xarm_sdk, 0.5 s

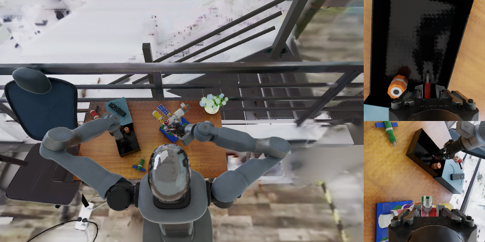R 414 26 228, 42 60 -68, 51 47 72, 29. L 486 393 24, 22 13 -97, -50 86 0, 26. Camera -157 -35 1370, 48 -1 -88, -2 -100 0
right.set_servo_cartesian([413.9, 26.1, 227.6, 133.4, -5.9, 139.3])
right.set_gripper_position(236)
left.set_servo_cartesian([486.1, 392.7, 24.2, 180.0, 15.1, -149.8])
left.set_gripper_position(217)

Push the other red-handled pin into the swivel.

right.set_servo_cartesian([414.0, 25.8, 227.7, 133.4, -5.9, 139.4])
right.set_gripper_position(240)
left.set_servo_cartesian([490.8, 393.2, 15.0, 180.2, 15.1, -149.7])
left.set_gripper_position(186)
